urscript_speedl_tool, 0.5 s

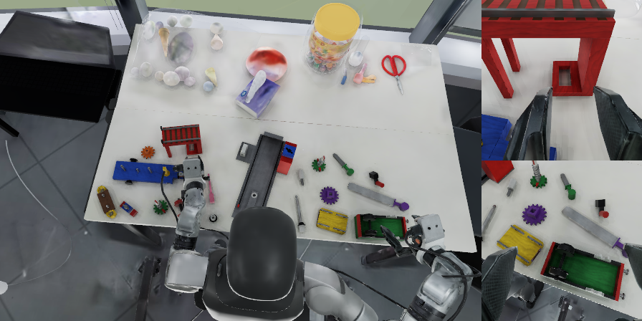R 414 808 170, -24 61 75, 96 1 30, 86. L -134 934 396, -14 32 94, 99 4 14, 31. Camera 993, 2 92 39, 100 -2 0

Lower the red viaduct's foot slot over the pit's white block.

speedl(in_tool([0.000, 0.000, 0.000, 0.00, 0.00, 0.00]), a=5) # right
rq_move(0) # right
speedl(in_tool([-0.006, 0.016, 0.028, 0.02, 0.02, -0.01]), a=5) # left
rq_move(165) # left
